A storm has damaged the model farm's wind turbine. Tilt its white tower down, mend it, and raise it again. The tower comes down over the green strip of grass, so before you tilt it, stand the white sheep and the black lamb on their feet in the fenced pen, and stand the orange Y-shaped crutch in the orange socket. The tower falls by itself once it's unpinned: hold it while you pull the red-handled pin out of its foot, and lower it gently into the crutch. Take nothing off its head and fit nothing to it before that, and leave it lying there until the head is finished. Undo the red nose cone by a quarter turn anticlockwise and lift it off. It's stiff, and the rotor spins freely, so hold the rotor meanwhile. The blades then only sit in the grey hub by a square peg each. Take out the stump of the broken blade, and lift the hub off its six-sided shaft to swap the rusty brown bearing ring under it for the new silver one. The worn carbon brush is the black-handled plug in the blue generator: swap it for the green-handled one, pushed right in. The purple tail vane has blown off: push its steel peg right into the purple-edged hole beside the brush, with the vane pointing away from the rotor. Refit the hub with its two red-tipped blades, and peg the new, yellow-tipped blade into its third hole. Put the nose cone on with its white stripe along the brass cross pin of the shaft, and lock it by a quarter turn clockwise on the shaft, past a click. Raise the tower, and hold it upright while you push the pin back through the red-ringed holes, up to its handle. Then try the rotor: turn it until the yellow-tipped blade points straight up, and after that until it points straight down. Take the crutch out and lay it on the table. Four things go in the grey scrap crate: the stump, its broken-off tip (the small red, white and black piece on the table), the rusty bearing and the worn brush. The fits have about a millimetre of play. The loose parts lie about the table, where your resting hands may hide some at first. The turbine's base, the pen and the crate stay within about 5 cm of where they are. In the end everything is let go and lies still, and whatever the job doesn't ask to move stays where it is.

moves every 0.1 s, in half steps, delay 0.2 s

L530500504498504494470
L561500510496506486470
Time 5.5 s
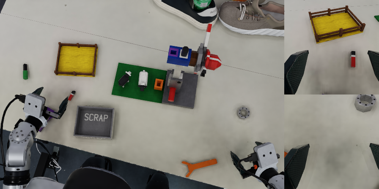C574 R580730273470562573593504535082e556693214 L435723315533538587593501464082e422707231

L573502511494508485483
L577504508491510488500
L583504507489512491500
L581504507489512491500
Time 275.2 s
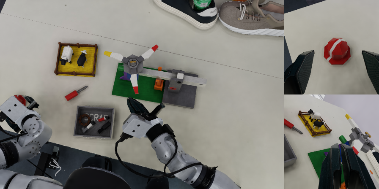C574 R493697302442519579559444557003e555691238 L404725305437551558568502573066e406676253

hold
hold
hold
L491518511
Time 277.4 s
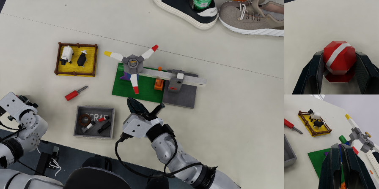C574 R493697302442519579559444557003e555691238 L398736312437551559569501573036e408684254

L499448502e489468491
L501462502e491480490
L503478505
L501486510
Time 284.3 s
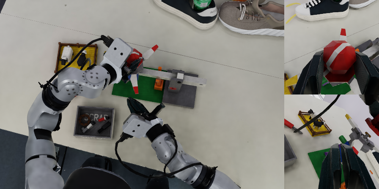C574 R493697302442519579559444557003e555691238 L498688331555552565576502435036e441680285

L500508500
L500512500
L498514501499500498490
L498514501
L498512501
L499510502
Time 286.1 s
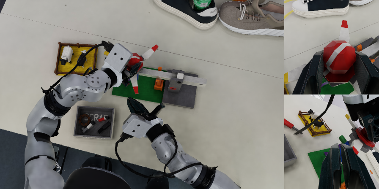C574 R493697302442519579559444557003e555691238 L498695331556551565576500435036e439685283

L500500500
hold
hold
hold
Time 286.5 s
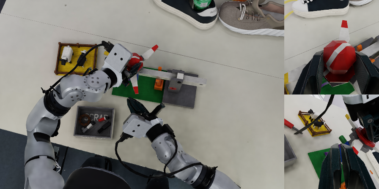C574 R493697302442519579559444557003e555691238 L498695331556550565576501435036e439685283

R490502515489500491500 L498500501
R480504532479500483500 L498498501
R477518544474500482500
R485536545475504486500
R497534536485504492500
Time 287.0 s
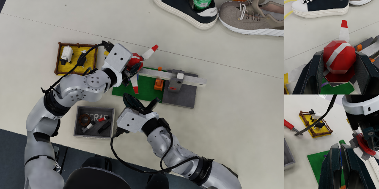C574 R490695305441526577555443561003e552690245 L498695331556551565575501434036e439685283

R503524528492504494500
R517510516 L500498500500506500490
R523500508 L499498498500516500490
R528496503 L501500498502526501490
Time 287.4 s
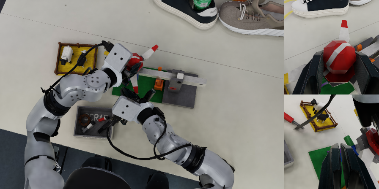C574 R489701311444536574554447566003e549688250 L498695331557551565575500434036e439685283

R530496504 L502502499502530501490
R535492507 L504502499501534502490
R540492510 L503504497501538502490
R539490514 L503504497501540502490
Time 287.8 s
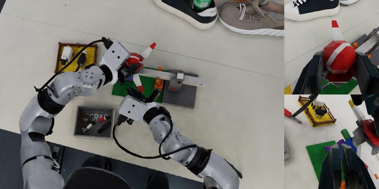C574 R493702311444537574553447566003e552687248 L498695331566550555564500423036e436682283

R540490518 L503504497501542502490
R539490523 L501504498501544502490
R544492525 L501502498501544502490
R529492517 L500502500502528499490
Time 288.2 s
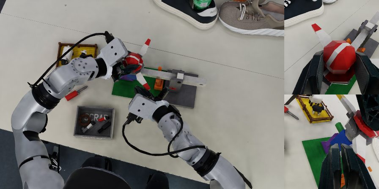C574 R499701312443537574553448567003e554686245 L499695330577551537544500410036e433678284

R525492516 L500502500502526499490
R524492518 L499500498502526499490
R526492518 L500502500501524502490
R523492517 L500502500502524501490
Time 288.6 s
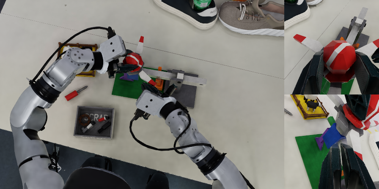C574 R503701315443536574553448567003e555685243 L499695330584551521525499403036e434675285

R519490516 L500502500502524501490
R517490516 L498500501502522501490
R517488516 L498500501501522502490
R517488516 L498500501501522502490
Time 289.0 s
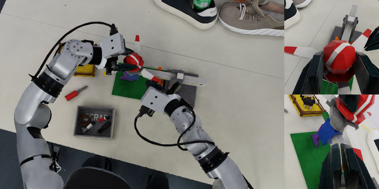C574 R506702317444537574554448566003e555685243 L500695329586551509510499401036e438673286

R512488513 L498500501502514499490
R509488510 L496500501502506499490
R504486507
R504486507
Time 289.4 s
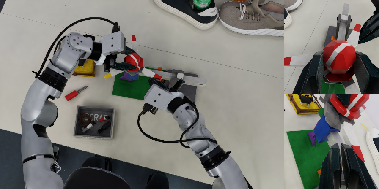C574 R508702318444537574554448566003e555685243 L500695329586551499499499400036e441672287

R504486507
R504488507
R503490505
R501492502
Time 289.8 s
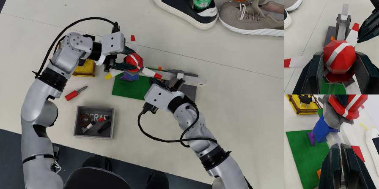C574 R509701318444536574554448566003e555685244 L499695329586551498499499400036e441672287

R501494502
R501494502
R501494502
R501496502
R501496502
R501496502
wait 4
R495494491
R489492482
R501476466
R518468454 L498498501
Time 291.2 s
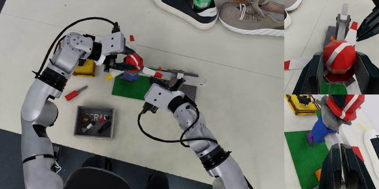C574 R508700318444535575554446565003e556684243 L499695329586551498498500400036e441672287

R513490441498502492533 L500498500500500500523
R496506439505506482533 L500498500500500500523
R484524448514510474520 L497492497500500500515
R485536459515514471500 L494484491
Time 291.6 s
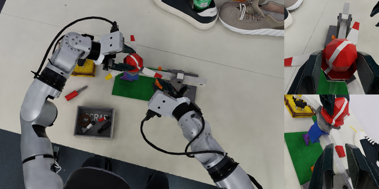C574 R511692312448532579554440559024e559680238 L498695329586551500500500400050e441672287

R488552470516516467500 L479468493
R490560478513516465500 L471456491
R494562487513516465500 L455456485498498499491
R497562495513516465500 L442462478496492501491
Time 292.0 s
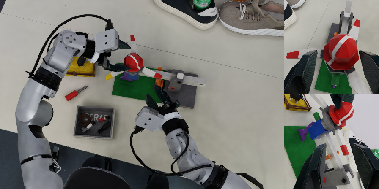C574 R508694307460526588547423544035e559682237 L494692330585553502502501400058e438670286

R500554494505512474500 L463474477496496499494
R501552498506510476500 L465494472494490502500
R502552501506510476500 L455508471493482504500
R499552504506510476500 L447510471493480506500
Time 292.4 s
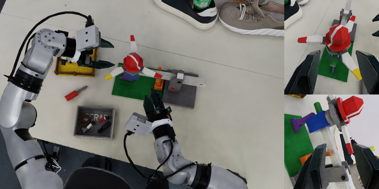C574 R507699307472521594536412530035e555687242 L484686328584554507508500400049e430667283

R502550508505512474500 L456516468495484503500
R503550512507512473500 L450526470497482503500
R504550514507512473500 L448530470497480503500
R506546515509512473500 L455532473499482502500
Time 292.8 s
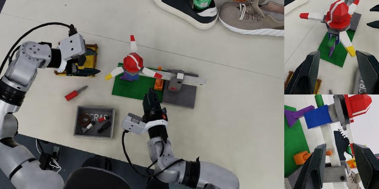C574 R507703310480514597527406519035e551690246 L472690325578560517523498403049e420666276

R507542517509512473500 L460536476499484502500
R507540519509512473500 L459540478499484502500
R508536523510512475500 L462542481500484500500
R509532525509510473500 L462546483502484499500
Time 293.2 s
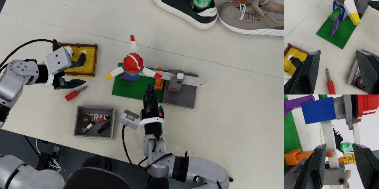C574 R507706314489506599515401508035e546693250 L460699320571565526536497407048e412665266

R509530525509510473500 L465546487502484499500
R506528513503506481500 L465550487502484499500
R502526501497502490500 L465558487500484500500
R500522494495500495500 L466556489499486502500
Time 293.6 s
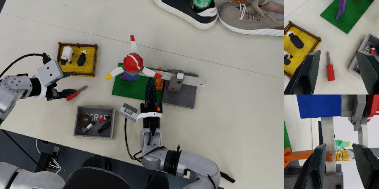C574 R509708320497497600503400498035e542695253 L452708317566568533546498411048e409662260

R496522493493498496500 L478538494500490500500
R498522492493498496500 L478532494500490500500
R498522492493498496500 L478534494498490501500
R498518492495500497500 L478534494498490501500
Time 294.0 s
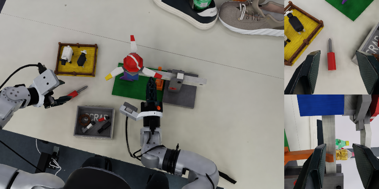C574 R509708320497496600501400497035e541696253 L447717315562569537552499415048e408662258

R498514494 L480530495498492501500
R499508498 L483528492498494501500
R499504498 L486524493
L488522493499496502500
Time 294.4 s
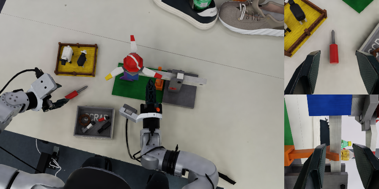C574 R509710320497499600500400499035e541696253 L444722314560569540556499417048e408662258

L488522495
L488522493497496503500
L488522493
L490516492
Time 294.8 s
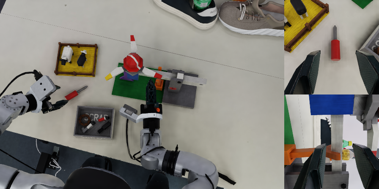C574 R509711319497499600499400499035e541696253 L442724314559569542558500419048e408663258

L492512494
L494510493
L495508495
L495508495
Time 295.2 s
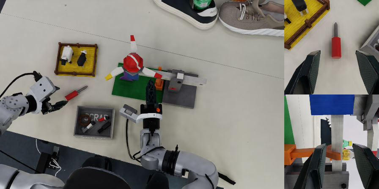C574 R509711319497499600499400499035e541696253 L442725313558570542559500419048e408664258

L495508495
L497506497
L499504498
hold
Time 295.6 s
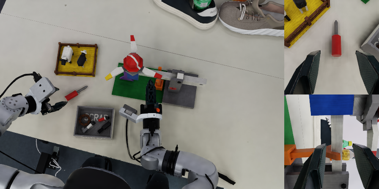C574 R509711319497499600499400499035e541696252 L441726313558570542559499419048e408664258

hold
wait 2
R499500525498498501500 L511518509501500498500
R499502548498496501500 L521540517
R502502560 L522548521501500498500
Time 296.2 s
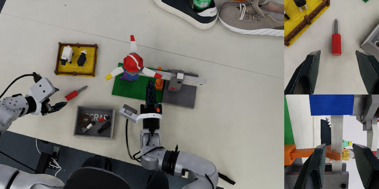C574 R509711320497499600500400499035e540696253 L441727313558570541559499419048e408666258

R507502556 L514546521
R507500535 L510544516
R507500519 L512542513
R506498509 L504526507
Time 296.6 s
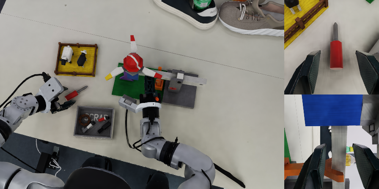C574 R508711328495499600499400499035e538694256 L446735316561568542559498419048e409674261

R506496507 L499512502
R505496505 L497506497
R505496505498502501473 L499504496
R505498505498502501473 L499504496
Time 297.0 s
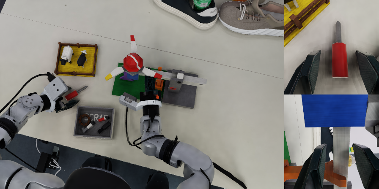C574 R508711329495500600500400500035e538694256 L448738318560568542559498419048e410679262

R505498503500502500485 L499504496
R505498503500502500491 L497504497
R505498503500502500491 L497504497
R502498501500500500491 L498504499
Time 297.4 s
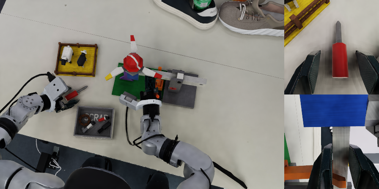C574 R508711329495500600500400500018e538694257 L448738318560568542559499419048e410679262

L498504499500500500461
L498504499500500500461
R502498501 L503504495500500500475
R502498501 L505502495498500501492
R502498501 L503502495498502499492
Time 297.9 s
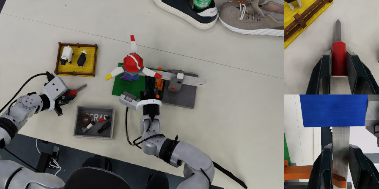C574 R508711329495500600500400500018e538694257 L447738319558568544560500420018e410679262

R502498501 L501504496498502499492
R502498501 L501492498
R502498501 L501482498
R502498501 L501484498
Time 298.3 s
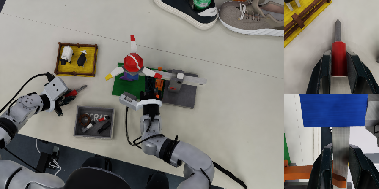C574 R508711329495500600500400500018e538694257 L447738318559569543559500419018e410678262

R502498501 L502476506
R502498501 L503472510505498497490
R502498501 L503466512505498497490
R502498501 L506464515507498496490
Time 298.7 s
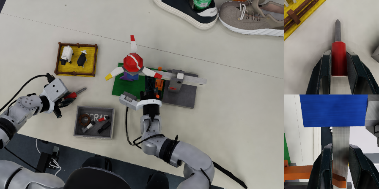C574 R508711329495500600500400500018e538694257 L446738316558571540558498419018e410677262

R502498501 L506464515507498496490
R502498501 L507462517507498494490
R502498501 L505468517507498494490
R502498501 L505474517507498496490
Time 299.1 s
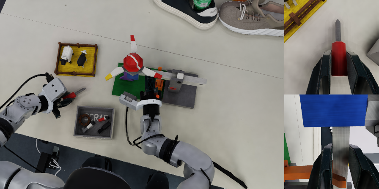C574 R508711329495500600500400500018e538694257 L446735315558572540558498419018e409674261

R502498501 L507478517509500495490
R502498501 L505478517509500495490
R502498501 L505478517509498495490
R502498501 L505478517507498496490
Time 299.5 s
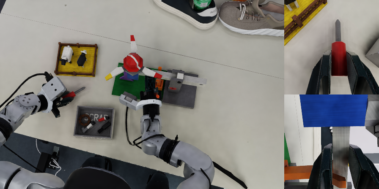C574 R508711329495500600500400500018e538694257 L446734315558571540559498419018e409673261

R502498501 L504484514505498497490
R502498501 L502490508
R502498501 L501496504
R502498501
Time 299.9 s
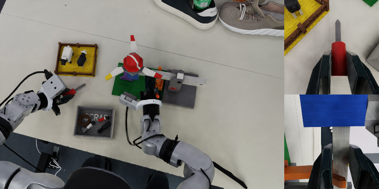C574 R508711329495500600500400500018e538694257 L447732317559569542559499419018e409673261

R502498501
R502498501
R500490500502500508490
R498482499503500518490
R498474499505500528490
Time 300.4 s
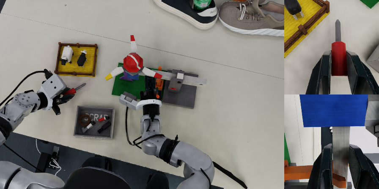C574 R508711329495500600500400500018e538694256 L447732317559569542559499419018e409673261

R498470499506500531490
R499470498507498533490
R501468498507498533490
R501468498507498533490
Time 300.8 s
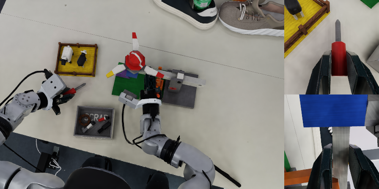C574 R508708329495498600514401498018e539695255 L447732317559569542559499419018e409673261

R503470497507500533490
R505470497507500533490
R506470498507500533490
R508470498507500533490
